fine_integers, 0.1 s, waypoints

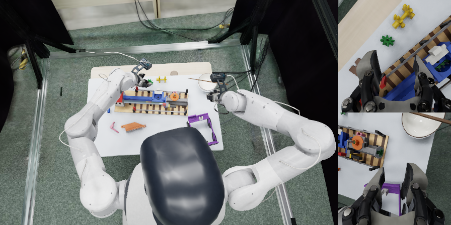R 466 -229 188, 52 29 -80, 13 -96 -26, 33. L 612 110 102, 37 -46 -81, -72 -69 6, 59. Camera 9 16 1235, 33 -2 -94, -5 -100 0
46605,-22877,18761,-27352,-773,-8038,3342,61232,10991,10214,25301,-10450,7750,5916

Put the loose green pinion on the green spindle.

46100,-26264,20092,-26788,1069,-8029,3472,61981,11152,8609,25339,-11861,8756,5988
